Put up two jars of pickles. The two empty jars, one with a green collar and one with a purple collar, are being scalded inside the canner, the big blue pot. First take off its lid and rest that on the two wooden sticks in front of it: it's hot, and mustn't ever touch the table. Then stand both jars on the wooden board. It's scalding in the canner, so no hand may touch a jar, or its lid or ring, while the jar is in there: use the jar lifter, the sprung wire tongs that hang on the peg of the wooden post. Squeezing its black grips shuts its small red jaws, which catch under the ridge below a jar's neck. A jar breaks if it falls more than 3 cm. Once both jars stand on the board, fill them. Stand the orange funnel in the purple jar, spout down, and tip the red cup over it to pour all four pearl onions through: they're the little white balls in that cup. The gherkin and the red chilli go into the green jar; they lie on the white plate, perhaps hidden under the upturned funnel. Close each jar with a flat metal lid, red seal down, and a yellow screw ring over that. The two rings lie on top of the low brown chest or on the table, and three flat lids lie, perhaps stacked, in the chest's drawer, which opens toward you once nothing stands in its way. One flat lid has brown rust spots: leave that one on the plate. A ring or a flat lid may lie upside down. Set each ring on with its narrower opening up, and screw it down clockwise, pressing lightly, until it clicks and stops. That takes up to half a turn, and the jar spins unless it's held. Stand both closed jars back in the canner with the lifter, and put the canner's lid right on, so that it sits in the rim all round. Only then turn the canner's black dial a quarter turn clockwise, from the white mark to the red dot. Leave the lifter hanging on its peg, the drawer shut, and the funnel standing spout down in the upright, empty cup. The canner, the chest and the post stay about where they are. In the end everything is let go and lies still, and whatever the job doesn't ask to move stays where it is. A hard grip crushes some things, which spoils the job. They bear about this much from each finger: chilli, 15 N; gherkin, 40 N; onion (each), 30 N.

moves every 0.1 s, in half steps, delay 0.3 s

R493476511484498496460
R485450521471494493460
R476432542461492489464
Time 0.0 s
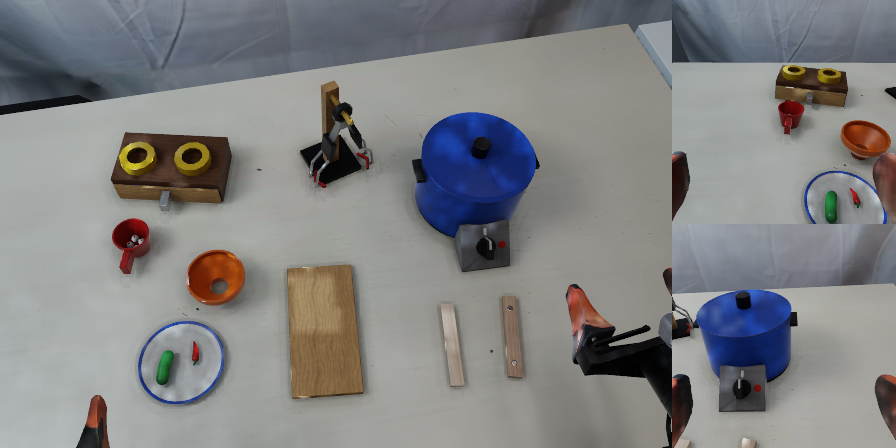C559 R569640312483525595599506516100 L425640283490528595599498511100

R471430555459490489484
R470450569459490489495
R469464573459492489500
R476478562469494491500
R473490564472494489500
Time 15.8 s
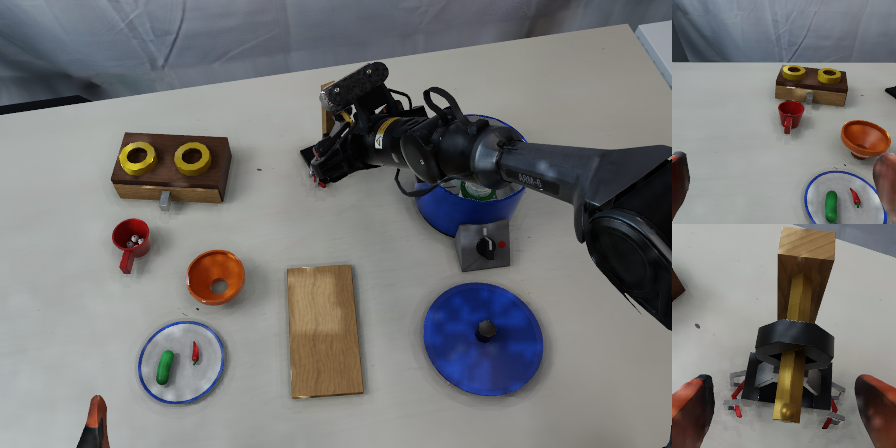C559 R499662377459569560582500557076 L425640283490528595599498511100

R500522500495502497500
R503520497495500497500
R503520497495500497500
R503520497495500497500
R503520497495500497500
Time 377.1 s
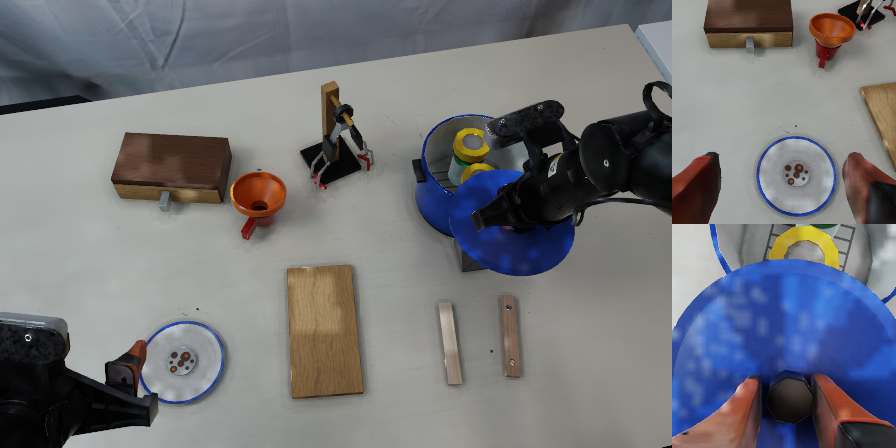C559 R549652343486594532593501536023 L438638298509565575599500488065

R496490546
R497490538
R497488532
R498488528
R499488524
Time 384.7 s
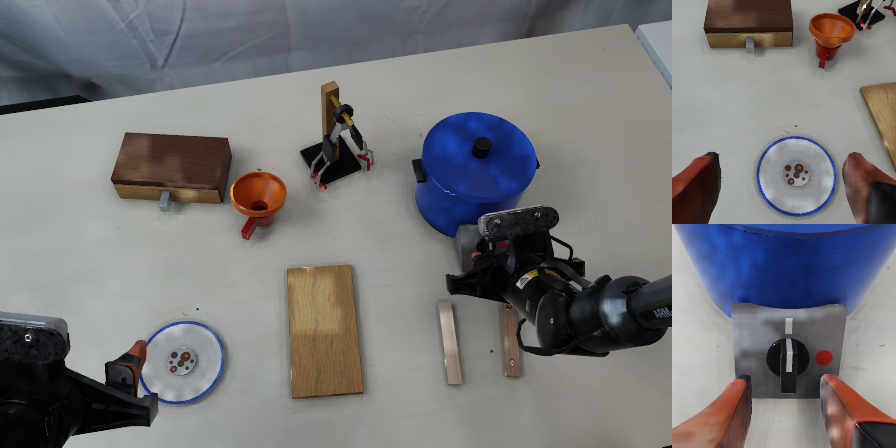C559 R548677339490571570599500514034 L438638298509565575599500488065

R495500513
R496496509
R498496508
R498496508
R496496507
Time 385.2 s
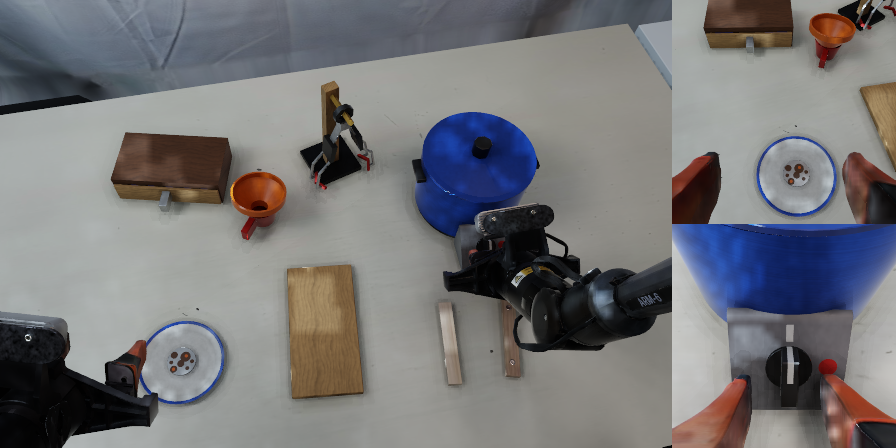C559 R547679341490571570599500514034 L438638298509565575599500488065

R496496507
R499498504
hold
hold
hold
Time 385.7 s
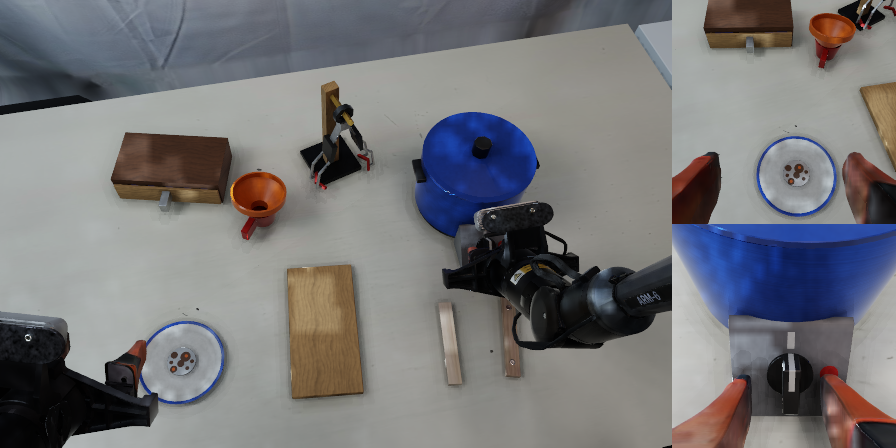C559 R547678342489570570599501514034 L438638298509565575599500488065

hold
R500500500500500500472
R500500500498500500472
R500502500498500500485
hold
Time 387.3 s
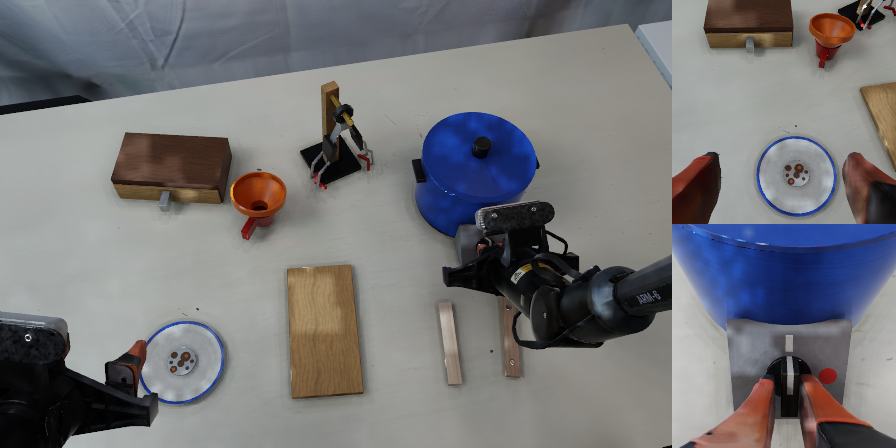C559 R547678342490570571599504511009 L438638298509565575599500488065

R498500500491558559500
R500502500491558559500
R500500500491556557500
R500500498489556557500
R500502498489556557500
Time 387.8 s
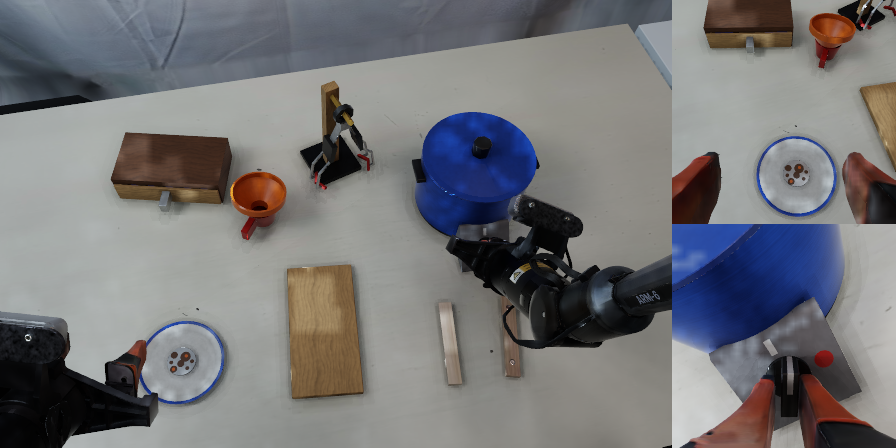C559 R545678342490570571585543470009 L438638298509565575599500488065

R500502498489558559500
R500502498489558559500
R500502498489558559500
R500502498489556557500
R500502498493540539500
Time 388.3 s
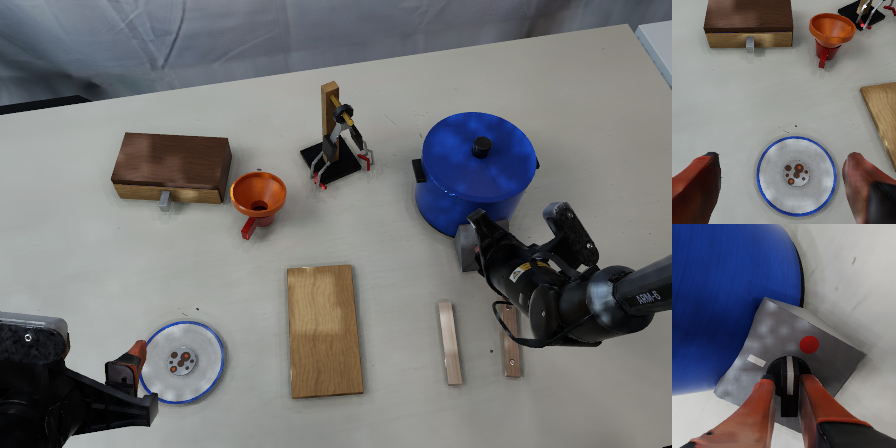C559 R544678342490570570550565443009 L438638298509565575599500488065

R500502498495522521500
R500502498498508510500
hold
hold
hold
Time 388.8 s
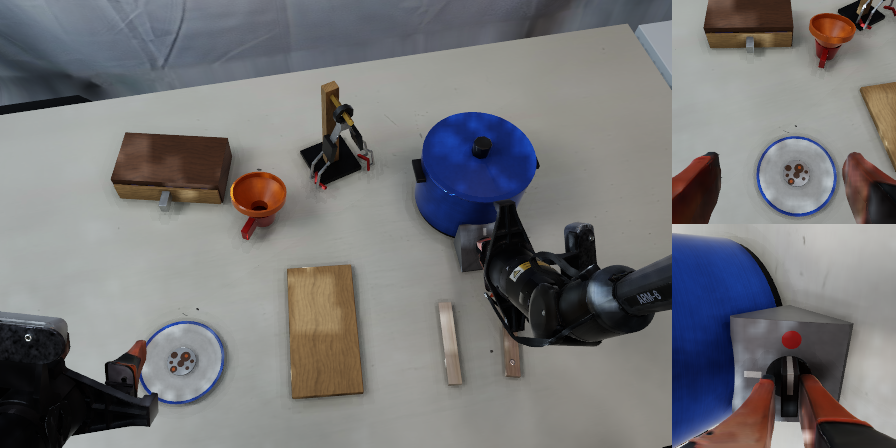C559 R543677342490570570513571431009 L438638298509565575599500488065

hold
R500502498498500500525
R500502498498500500525
R500502498498500500516
R501502496
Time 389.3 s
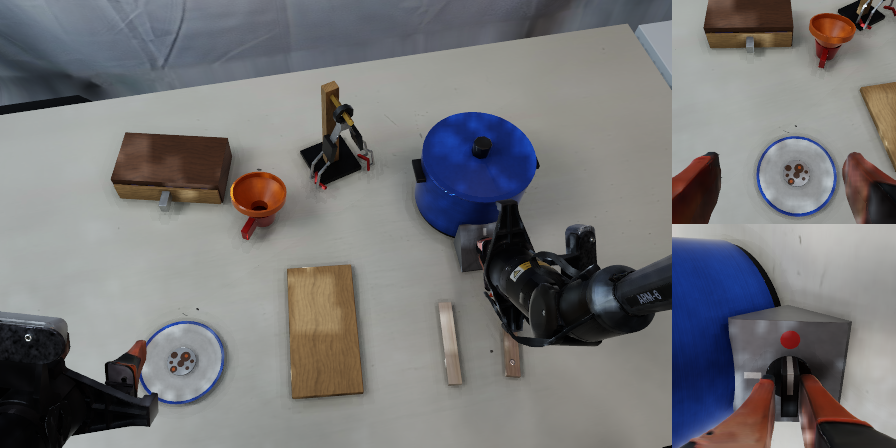C559 R543677343490570570511571430018 L438638298509565575599500488065

hold
hold
hold
R503478476
R507454452
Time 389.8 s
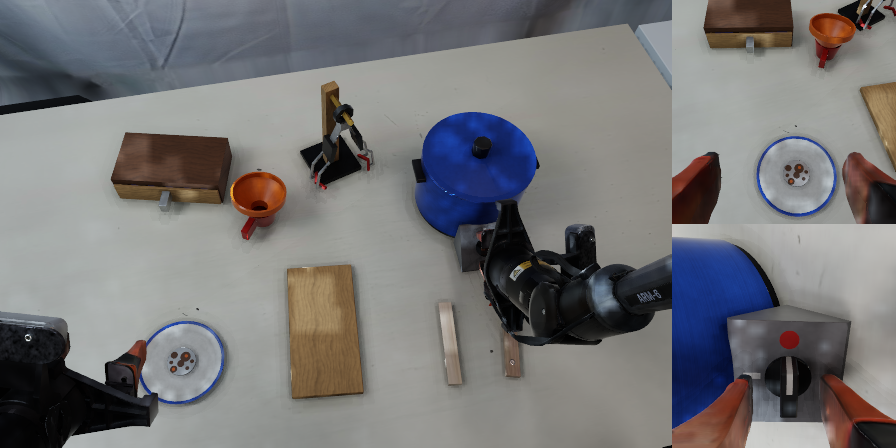C559 R543677343490571570511570430033 L438638298509565575599500488065

R510432427
R514426413
R513450433
R511480461
R506498483
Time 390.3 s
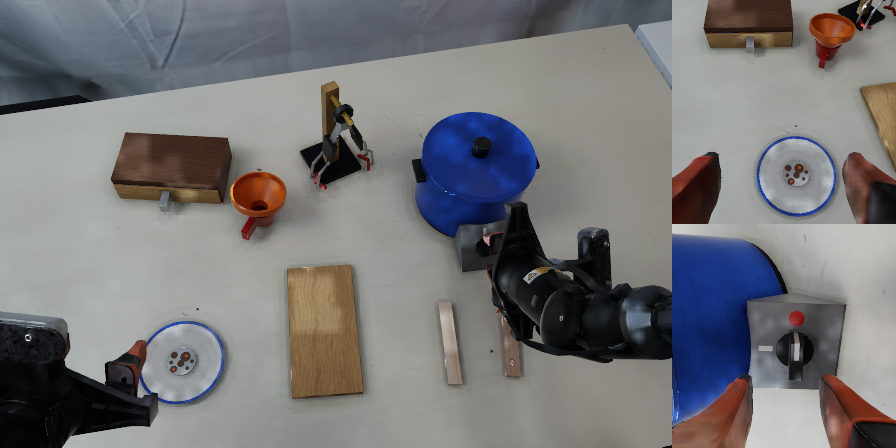C559 R544669336490570571511572431033 L438638298509565575599500488065

R502500492
R501500494
R501500494
R501502494
R501502496
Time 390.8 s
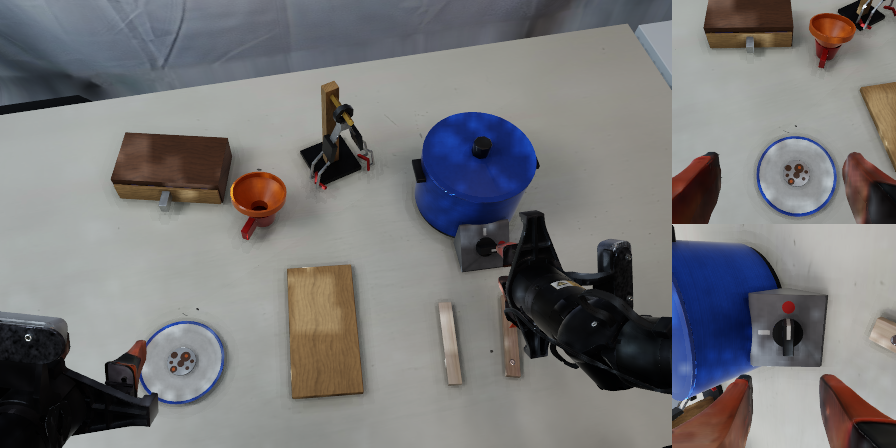C559 R545664330491571570510571430033 L438638298509565575599500488065

hold
hold
hold
hold
hold
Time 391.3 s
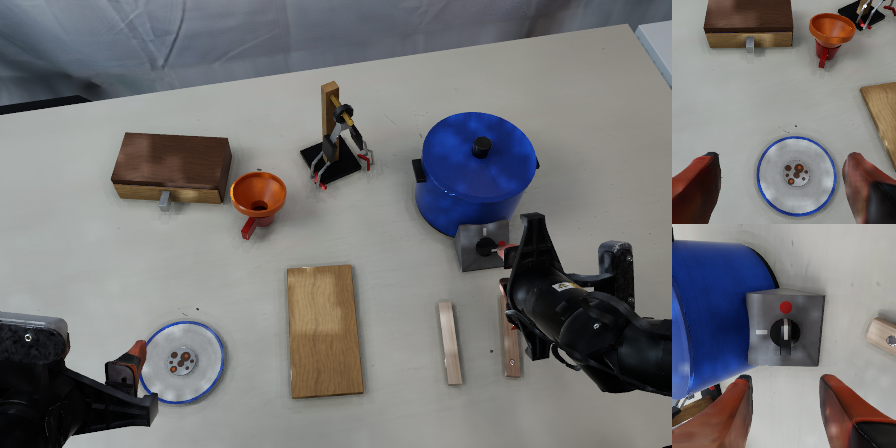C559 R545664329491571570511570430033 L438638298509565575599500488065

hold
hold
hold
hold
hold
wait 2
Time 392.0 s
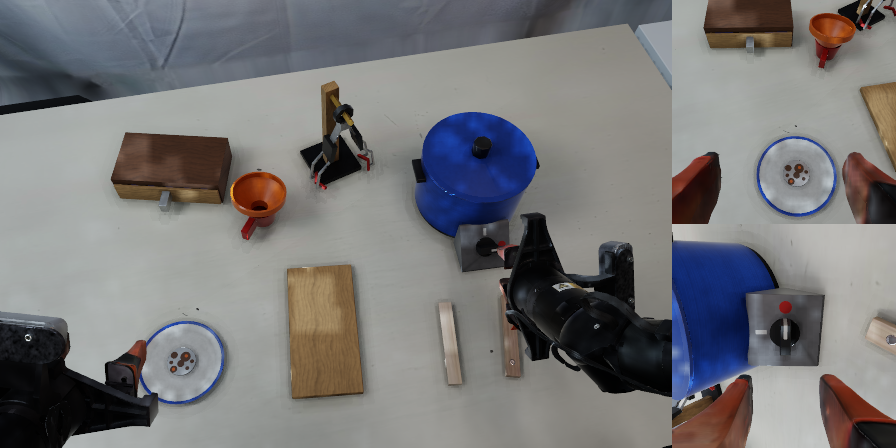C559 R545664329491571570510570430033 L438638298509565575599500488065

hold
hold
hold
hold
hold
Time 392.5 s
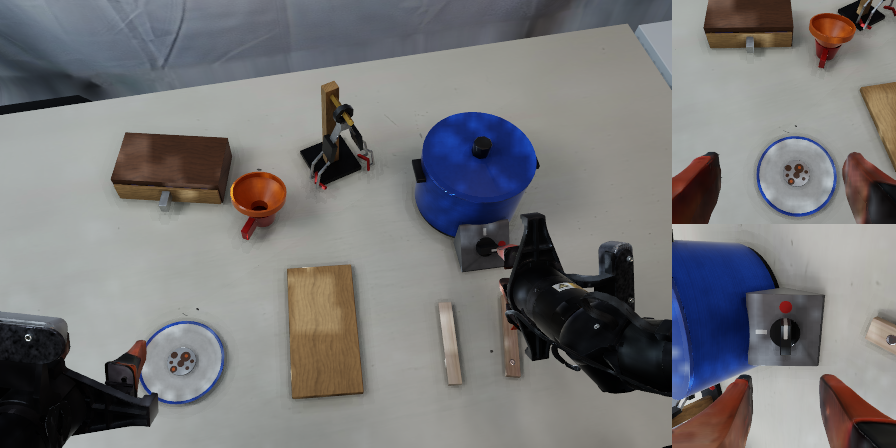C559 R545664329491571570510570430033 L438638298509565575599500488065

done
